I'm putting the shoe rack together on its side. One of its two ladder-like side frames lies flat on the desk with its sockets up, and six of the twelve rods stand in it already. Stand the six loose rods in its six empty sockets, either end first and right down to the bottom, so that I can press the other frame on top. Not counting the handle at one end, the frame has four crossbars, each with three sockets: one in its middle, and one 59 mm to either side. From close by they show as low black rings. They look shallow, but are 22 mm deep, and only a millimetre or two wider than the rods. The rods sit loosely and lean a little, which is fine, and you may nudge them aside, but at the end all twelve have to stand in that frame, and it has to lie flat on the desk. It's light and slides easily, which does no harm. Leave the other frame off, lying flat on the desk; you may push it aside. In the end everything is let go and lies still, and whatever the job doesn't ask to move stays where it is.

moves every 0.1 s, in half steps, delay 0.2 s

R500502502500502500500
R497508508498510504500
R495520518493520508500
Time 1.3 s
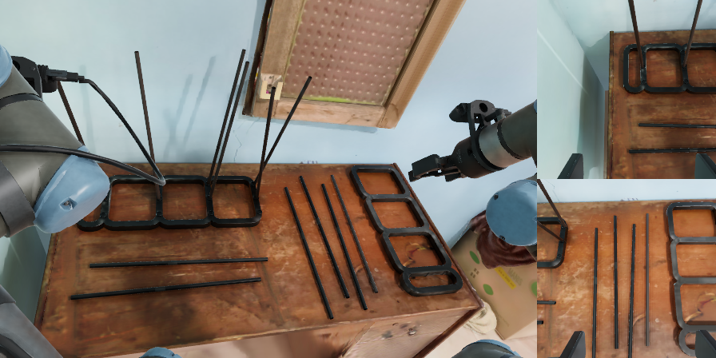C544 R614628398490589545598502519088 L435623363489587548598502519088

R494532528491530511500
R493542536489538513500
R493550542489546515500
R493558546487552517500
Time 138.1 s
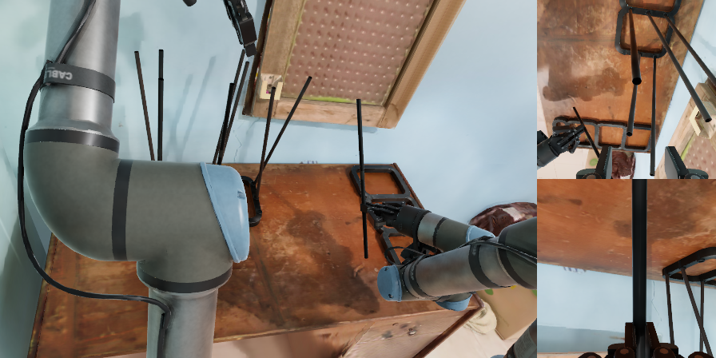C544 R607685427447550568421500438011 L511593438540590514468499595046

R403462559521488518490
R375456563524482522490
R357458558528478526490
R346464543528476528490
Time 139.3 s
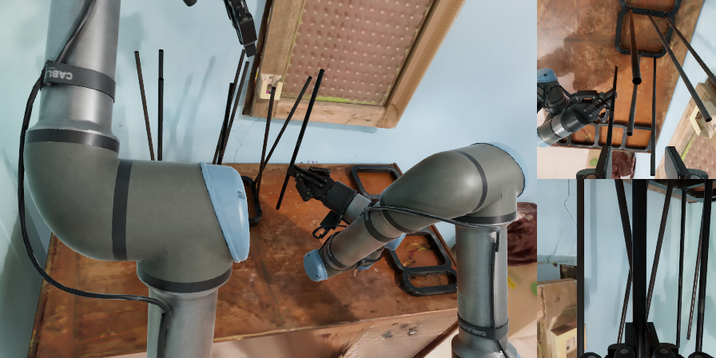C544 R552672440417500556444500417011 L511593438540590514468499595046

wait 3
L508502501498498500500
L530504502498492502500
L560506502498484502500
L588508502498476504500
L606506498500470502500
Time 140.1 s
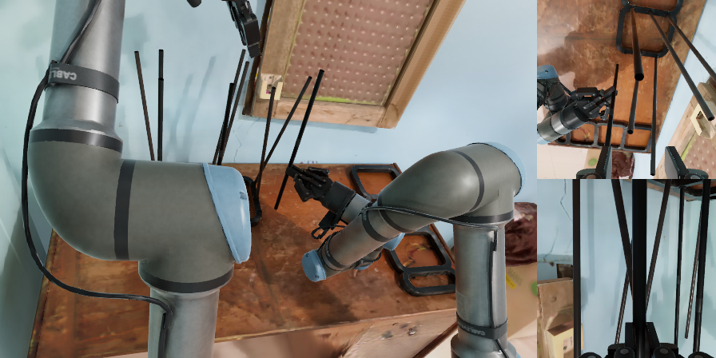C544 R551672440417500556444500417011 L516594439539591515464500593046

L619504495500466502500
L617504489500468500500
L609500486500470498500
L587500486502476496500
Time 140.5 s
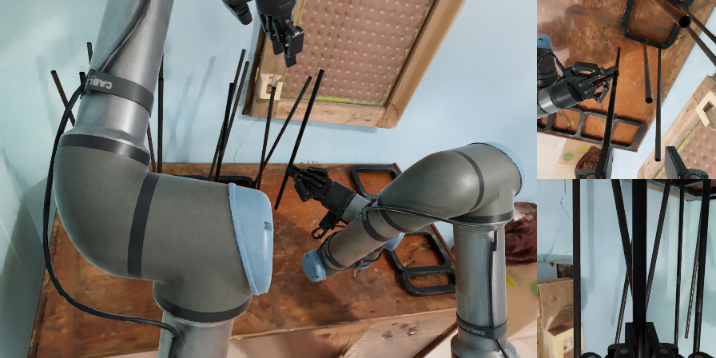C544 R551672440417500556444500417011 L536595438534591522447500584046

L557498488502484496500
L525498494502494498500
L504498496
hold
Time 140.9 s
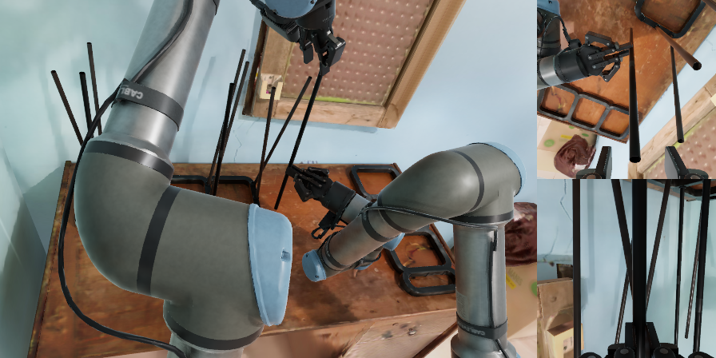C544 R551672440417500556444500417011 L548595436533591526438500578046

hold
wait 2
L509524511
L530576528
L538598531
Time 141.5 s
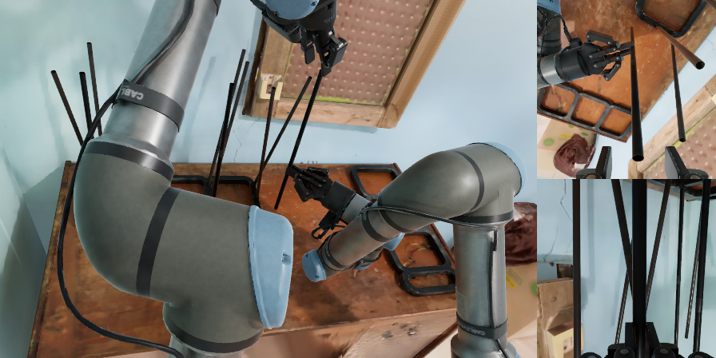C544 R551672440417500556444500417011 L548596437533590527438500578046

L527568518
L508522505
hold
hold
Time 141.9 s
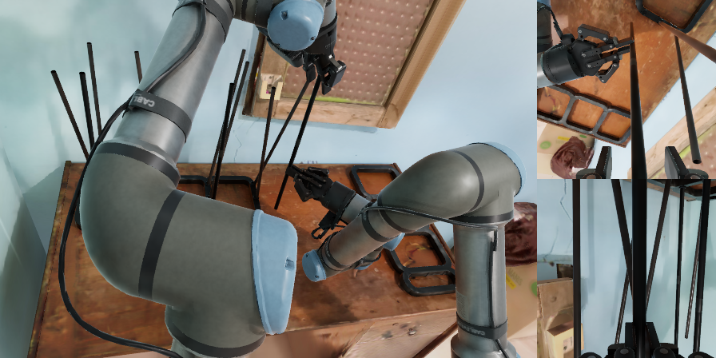C544 R551672440417500556444500417011 L553608441533591527438500578046

hold
L500500500500498500460
L500500500500498500460
L500500500500500500460
L500500500500500500470
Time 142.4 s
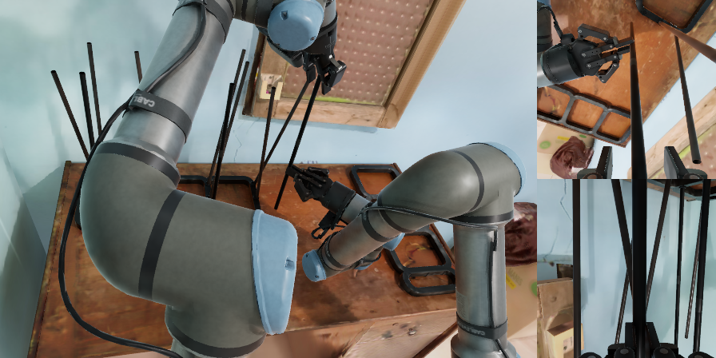C544 R551672440417500556444500417011 L553608441533591527437500578030

L500500500500500500485
L500500502500500500488
L500500502500500500488
L500500500500500500488
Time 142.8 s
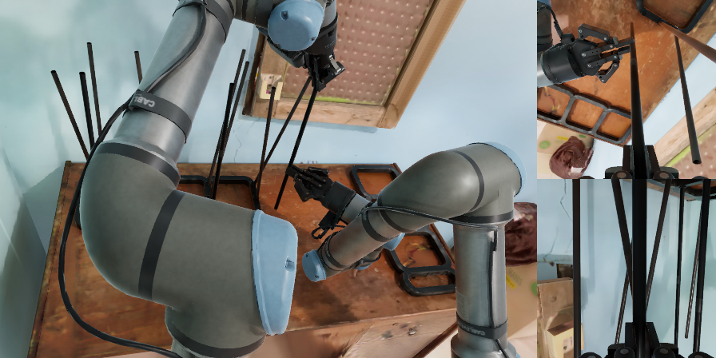C544 R551672440417500556444500417011 L553608440533591527437500578012

R500500500500500500540
R500500500500500500540
R500500500500500500540
R500500500500500500540
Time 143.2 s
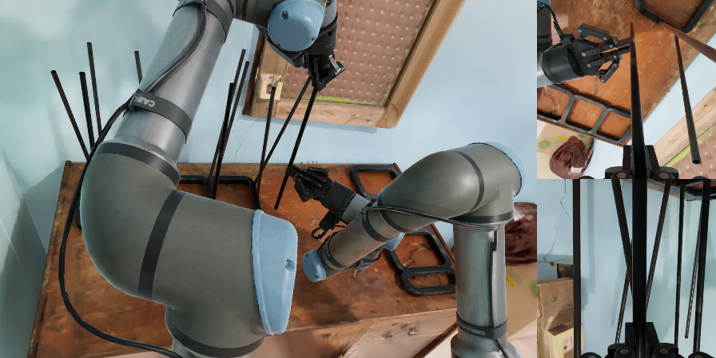C544 R552672440417500556444500417023 L553608441533591527437500578012

R500500500500500500531
R500500500500500500518
R500500500500500500507
hold
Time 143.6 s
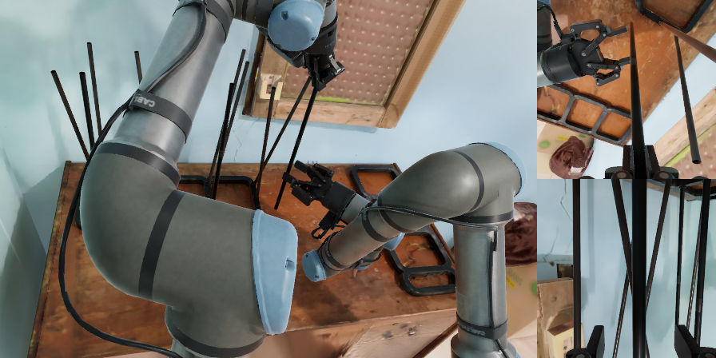C544 R552672440417500556444500417066 L553608441533591527437500578012

hold
L496504502500504502490
L481512507500516502490
L463520511500528502490
L449528516498538500490
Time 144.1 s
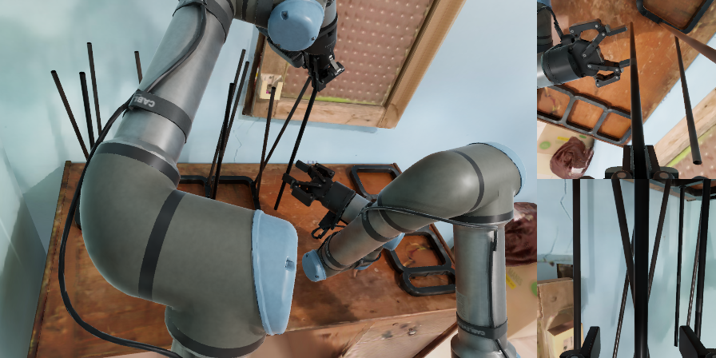C544 R552672440417500556444500417066 L552609440533591526440499580012

L447528516500540498490
L453524515500536496490
L467516510502524498490
L485510507500512500490
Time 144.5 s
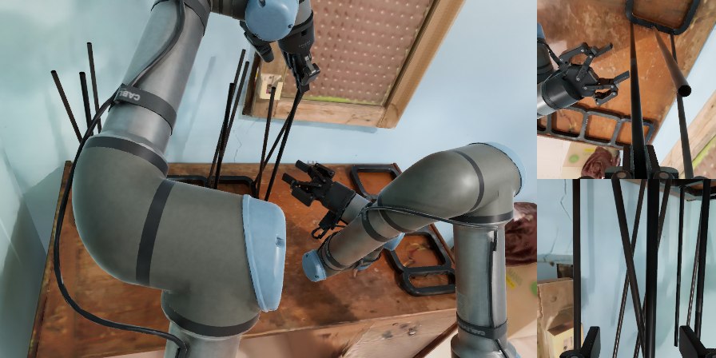C544 R552672440417500556444500417066 L543613443539590517460500592012

L496502504
hold
hold
hold
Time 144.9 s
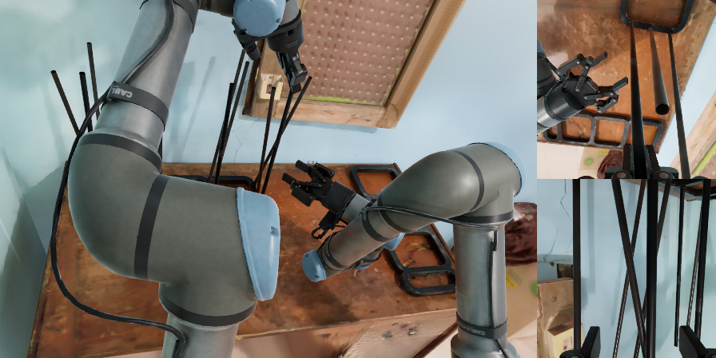C544 R552672440417500556444500417066 L541614443540590515465500594012

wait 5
R509496493500502500500 L504502500
R517492485500506500500 L506504500
R521486482500508500500 L508506503
R521484482500508500500 L508508501
R521484482500506500500 L506510500
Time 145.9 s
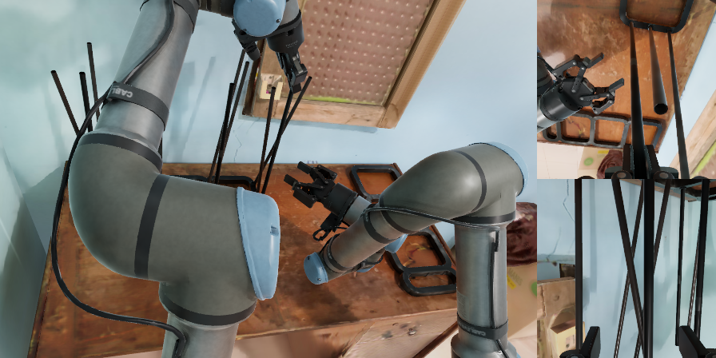C544 R554671438419500559441500419066 L542614444540590515465500594012

R521486482502506500500 L506508500
R519486481502506500500 L504506500
R519488483502508500500 L504504498
R517488483500506500500 L502506500
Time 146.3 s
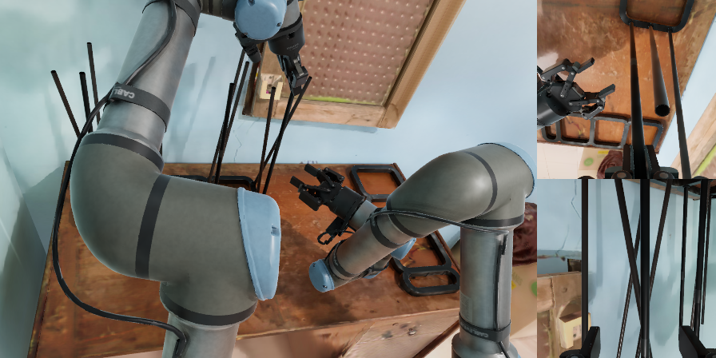C544 R557669435421500562438500421066 L543616444540590515465500594012

R515488487500506500500 L502504498
R513488489
R513490491500504500500 L502504498
R513492489502504500500
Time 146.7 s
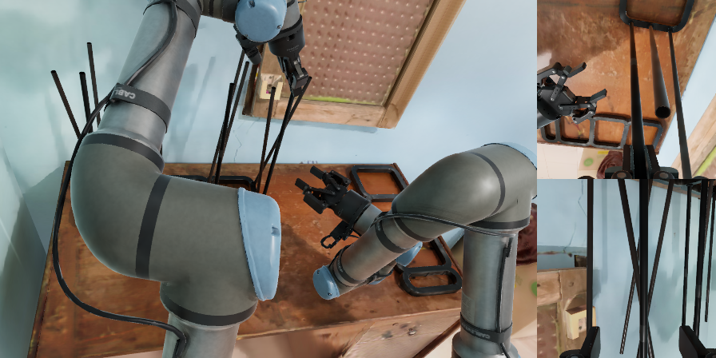C544 R560668432424501565435500424066 L543617444540590515465500594012

R513492491 L502502498
R509492491502504500500
R509492493 L502500498
R508492495 L502500498
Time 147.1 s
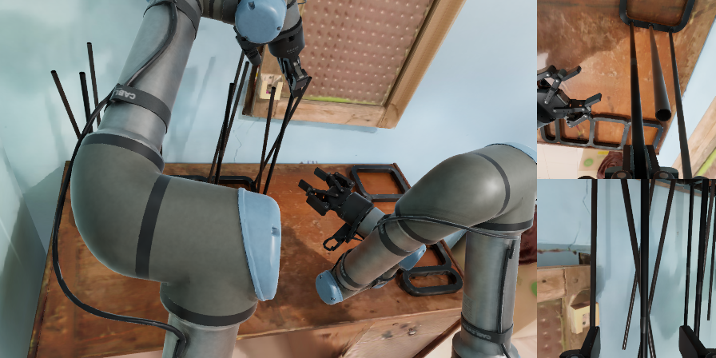C544 R562667431425500566434500425066 L543617444540590515465500594012

R506492494500502500500
R506494494
R506496494
R506496496500502502500
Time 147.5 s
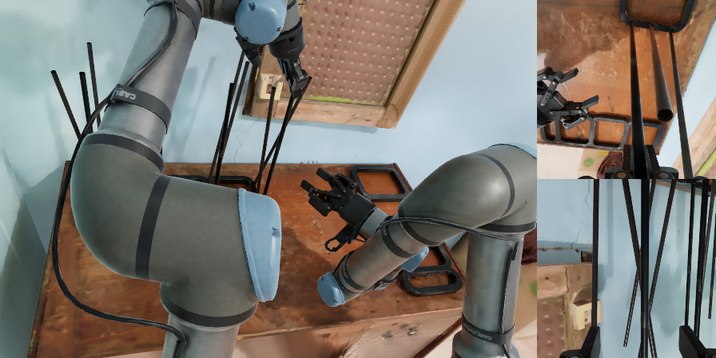C544 R563666429426501567433500426066 L543618444540590515465500594012

R506494496 L502502500
R506494496
R504494496502502500500
R504494496
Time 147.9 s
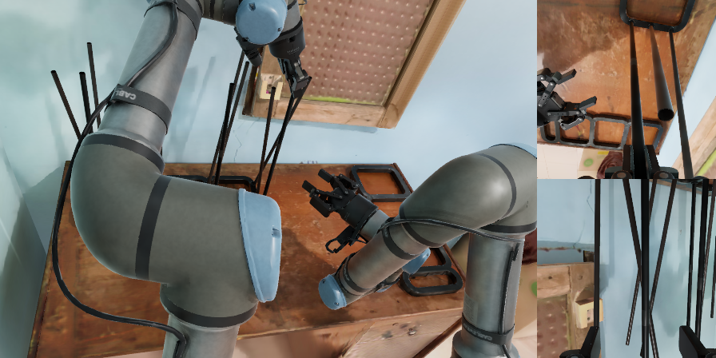C544 R564666429426500568432499426066 L543618444540590515465500594012

R506494496
R506494496
R506496496500502500500
R504494496
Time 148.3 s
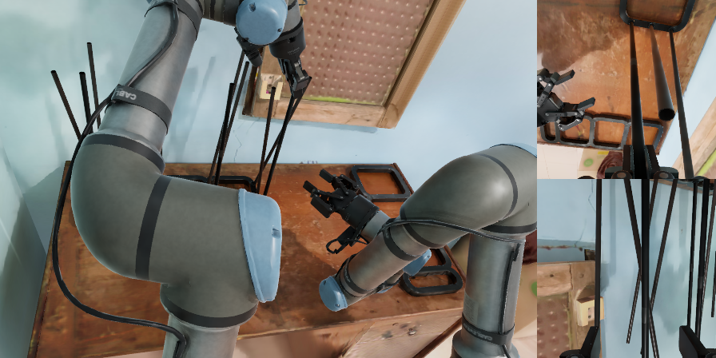C544 R565665428427500568432500427066 L543618444540590515465500594012

R504496496
R504494496
R504496496500502500500
R504496496
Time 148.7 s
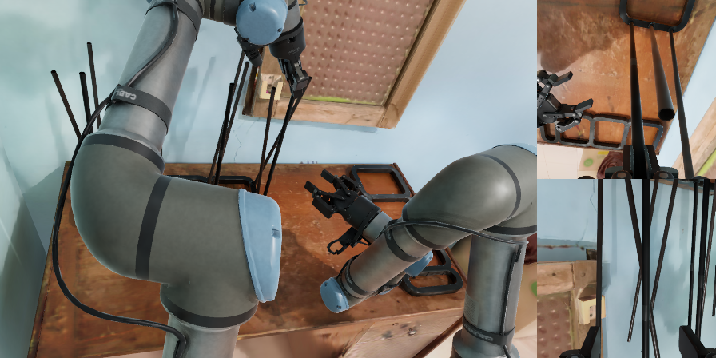C544 R565665428428500569431500428066 L543618444540590515465500594012

hold
hold
hold
hold
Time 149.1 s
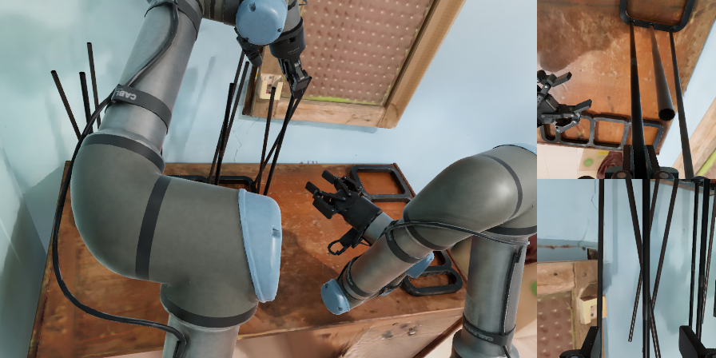C544 R566665427428500570430500428066 L543618444540591515465500594012

hold
L498502498
hold
L500502500
hold
L500502502
hold
L500504502
L500504500
